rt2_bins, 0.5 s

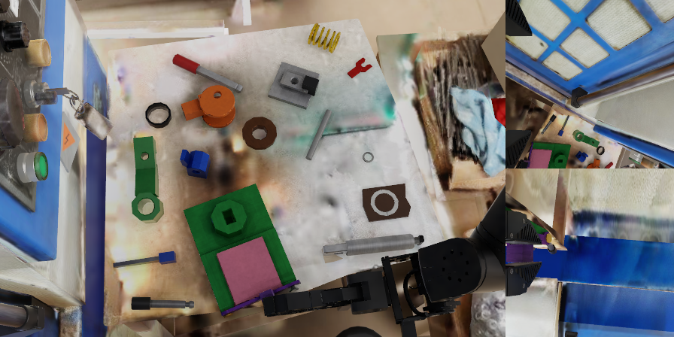R 257 -98 56, 62 77 -18, 6 18 98, 22. L 265 234 528, 54 -9 -84, -16 -99 0, 108. Camera 169 35 1039, 26 -26 -93, -71 -71 0

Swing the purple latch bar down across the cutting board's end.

0 127 125 122 145 120 128 255 128 128 128 128 128 128 0
